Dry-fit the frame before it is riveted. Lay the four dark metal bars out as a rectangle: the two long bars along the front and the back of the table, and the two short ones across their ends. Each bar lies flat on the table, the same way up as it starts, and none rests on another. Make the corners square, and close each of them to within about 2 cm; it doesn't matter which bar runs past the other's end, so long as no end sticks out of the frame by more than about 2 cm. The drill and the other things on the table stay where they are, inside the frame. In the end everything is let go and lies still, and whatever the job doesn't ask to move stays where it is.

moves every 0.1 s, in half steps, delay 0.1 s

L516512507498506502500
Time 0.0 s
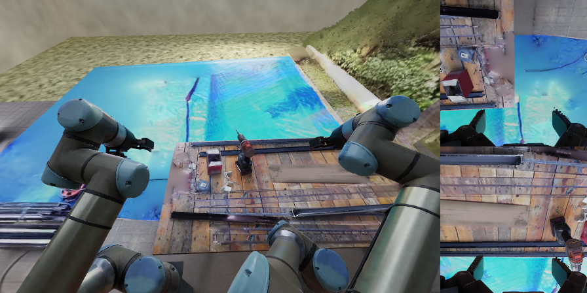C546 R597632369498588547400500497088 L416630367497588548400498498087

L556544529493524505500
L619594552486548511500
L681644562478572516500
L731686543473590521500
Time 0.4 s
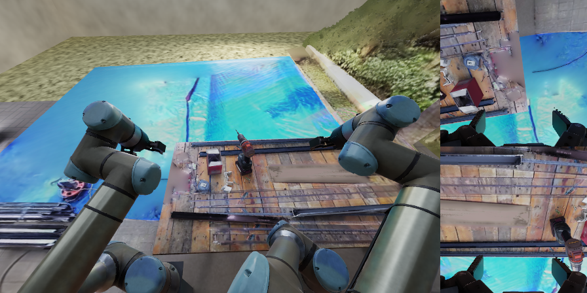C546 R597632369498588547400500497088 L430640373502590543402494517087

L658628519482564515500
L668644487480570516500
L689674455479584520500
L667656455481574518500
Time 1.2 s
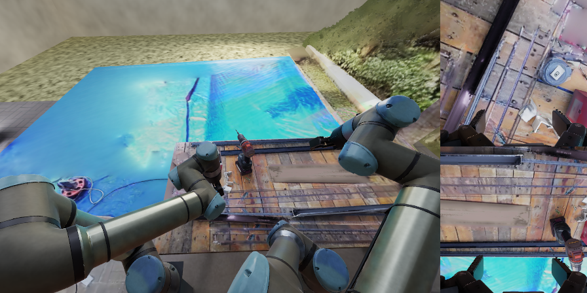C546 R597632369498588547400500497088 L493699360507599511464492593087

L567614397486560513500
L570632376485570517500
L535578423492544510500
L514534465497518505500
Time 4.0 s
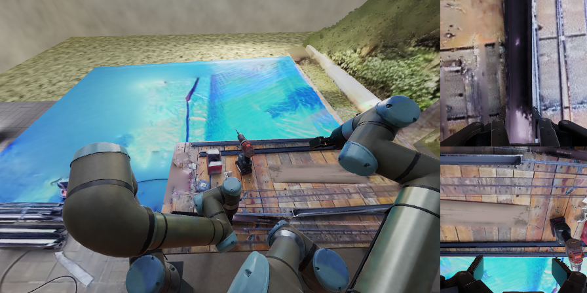C546 R597632369498588547400500497088 L506733339499600500506500600033

L490476502
L488468502
L486470502
L488468502
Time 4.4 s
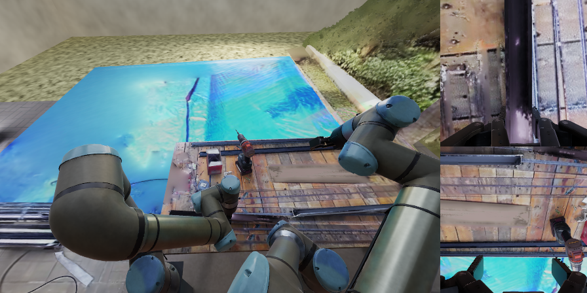C546 R597632369498588547400500497088 L505729339499600500506500600033

L486468502
L492478503
L490480502
L490478502
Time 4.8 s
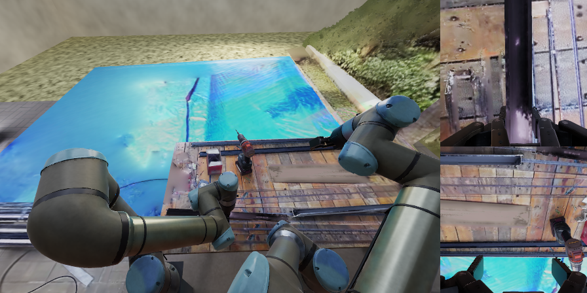C546 R597632369498588547400500497088 L503724339499600500506500600033

L486470502
L488468502
L486468502
L488468502
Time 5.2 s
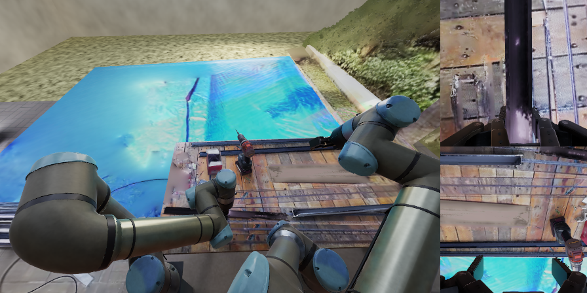C546 R597632369498588547400500497088 L500719339499600500506500600033

L492480503
L496490503
hold
hold
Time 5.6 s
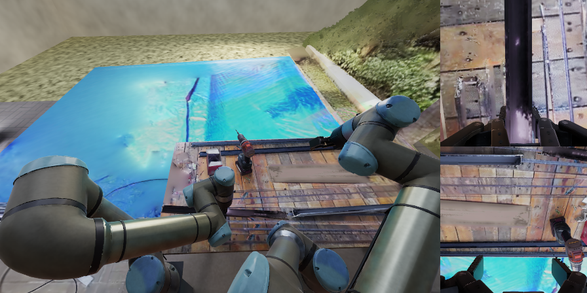C546 R597632369498588547400500497088 L499716340499600500506500600034

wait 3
L499500506500504498490
L496500513500508498490
L493500519500512500490
L490500524500514500490
L487500531500518500490
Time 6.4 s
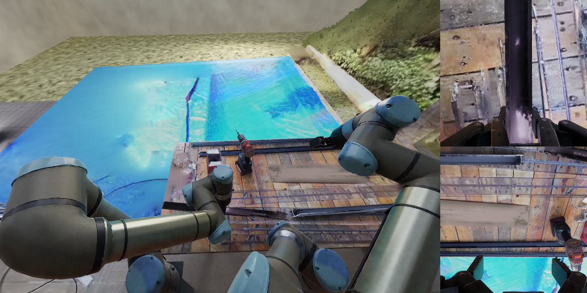C546 R597632369498588547400500497088 L498716343500600500512500599034

L484500537500522500490
L483500542500526500490
L477500545500528500490
L472500550500530500490
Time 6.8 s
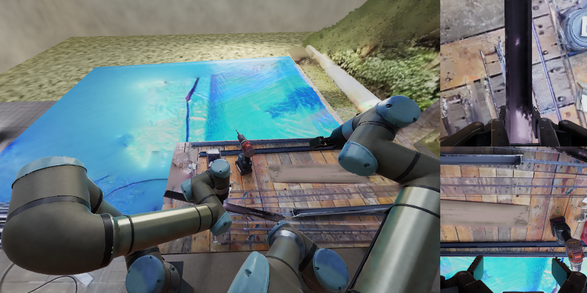C546 R597632369498588547400500497087 L495716349500600500525500597034

L470500552500532500490
L465502557500534500490
L461502557500536500490
L458502560500538500490
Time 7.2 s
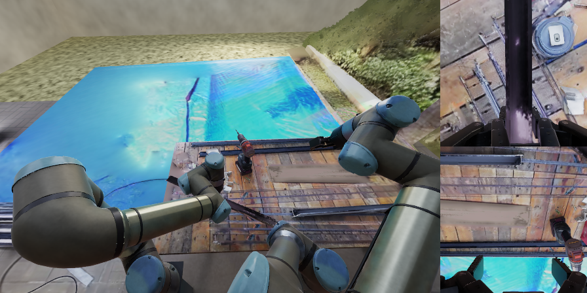C546 R597632369498588547400500497087 L489715359500600500545500589034

L454502561500540500490
L450502561500540500490
L445504560500540500490
L441504559500540500490
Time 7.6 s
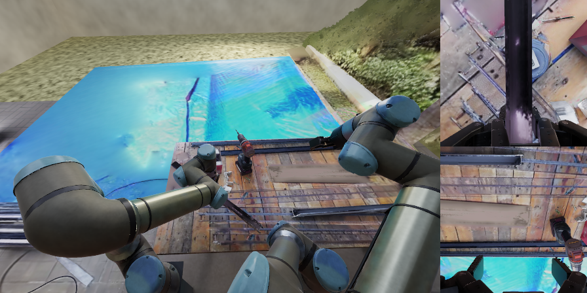C546 R597632369498588547400500497087 L479716371500600500568500573034

L439506559500540502490
L437504558500540500490
L434506554500540500490
L432506550500538500490
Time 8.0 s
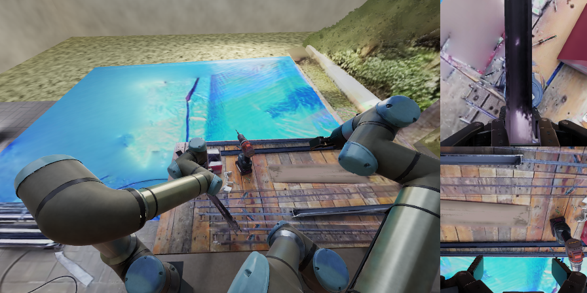C546 R597632369498588547400500497087 L469716381500600500583500556034

L433506548500538500490
L435506546500536500490
L434506540500534500490
L437508535500532500490
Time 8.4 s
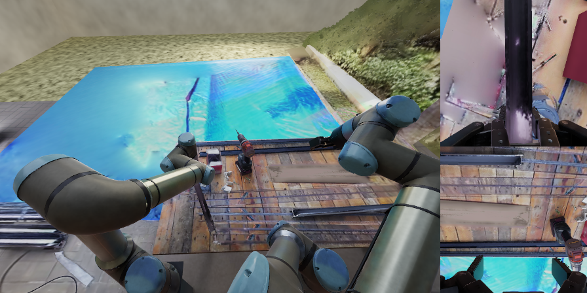C546 R597632369498588547400500497087 L457717389500600500594500535034

L439506533500530500490
L444506530500528500490
L448506525500524500490
L453506520498522500490
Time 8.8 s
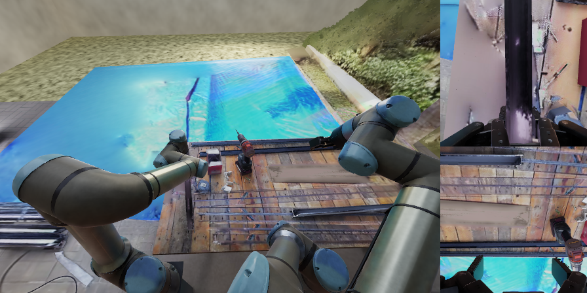C546 R597632369498588547400500497087 L446718395500600500599500517034

L460506517500518500490
L469504511500514500490
L477504508500510500490
L485504505498506500490
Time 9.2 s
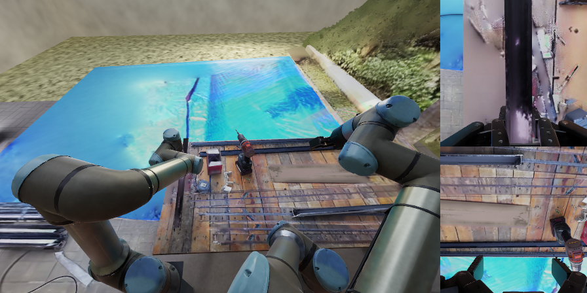C546 R597632369498588547400500497087 L439718398500600500600500506034

L494504503
hold
hold
hold
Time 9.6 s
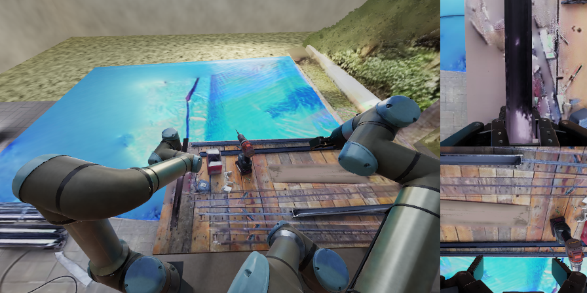C546 R597632369498588547400500497087 L437719398500600500600500504034

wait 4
L500512500
L500524500
L500534498
L500534498
L500524498
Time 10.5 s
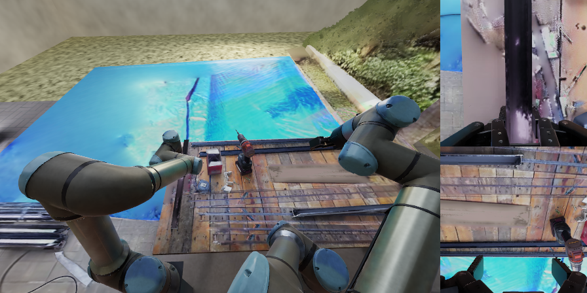C546 R597632369498588547400500497087 L438723399500600500600500504034

L500524498
L500524498
L500530498
L500526500
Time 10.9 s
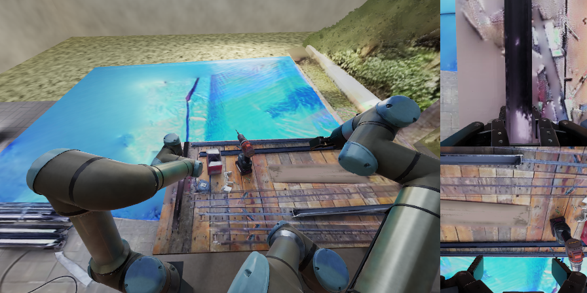C546 R597632369498588547400500497087 L438728398500600500600500504034

L500526500
L500516500
L500512498
L500508498
